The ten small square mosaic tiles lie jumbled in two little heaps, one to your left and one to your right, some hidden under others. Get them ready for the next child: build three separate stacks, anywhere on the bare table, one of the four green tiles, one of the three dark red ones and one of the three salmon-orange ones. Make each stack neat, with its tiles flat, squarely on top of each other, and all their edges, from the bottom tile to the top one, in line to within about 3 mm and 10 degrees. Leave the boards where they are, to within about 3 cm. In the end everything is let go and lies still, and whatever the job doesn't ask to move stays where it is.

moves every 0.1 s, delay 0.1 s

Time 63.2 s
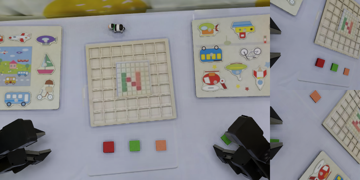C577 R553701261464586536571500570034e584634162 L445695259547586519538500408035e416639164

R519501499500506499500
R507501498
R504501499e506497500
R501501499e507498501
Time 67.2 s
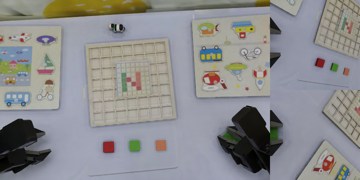C577 R555705266467587537575501566023e587637167 L445695259547586519538500408035e416639164

R458492497501479500500
R449494497501474500500
R445496496501472500500
R447498497501473500500
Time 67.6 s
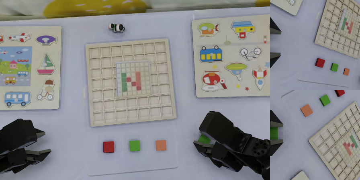C577 R536702263456587523548501587023e597638179 L445695259547586519538500408035e416639164

R446499496501473500500
R446498498502473500500
R453498499502476501500
R461498500502480501500
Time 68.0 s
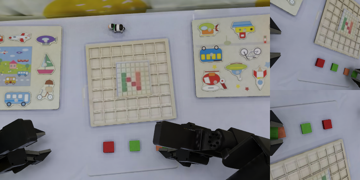C577 R514702260450587505512501599023e598644199 L445695259547586519538500408035e416639164

R475498501501488500500
R484497502501493500500
R492498503501497500500
R496498503e496502498
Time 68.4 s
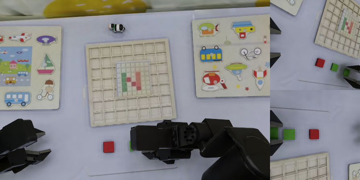C577 R505702259451587497495501600023e595647208 L445695259547586519538500408035e416639164

R499498502e497502496
hold
hold
hold
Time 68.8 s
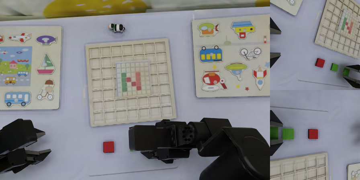C577 R505702259451587497495500600023e594647208 L445695259547586519538500408035e416639164

hold
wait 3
R491501500
R483503499
R480506498
